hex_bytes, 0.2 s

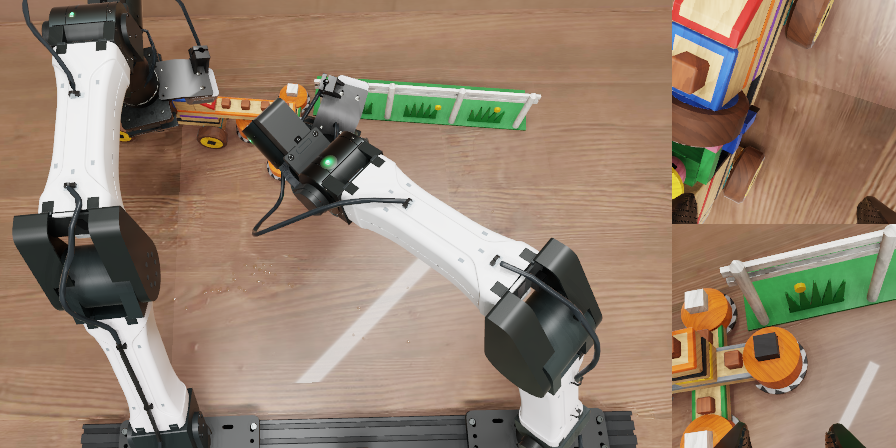R -7 726 393, 8 70 71, 96 13 -24, 27. L -264 733 437, -4 98 22, 26 22 -94, 58. Camera 903, 0 94 33, 100 0 0

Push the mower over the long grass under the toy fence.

7B96D67D082C888775B9E7168527EE84E7EA71160F
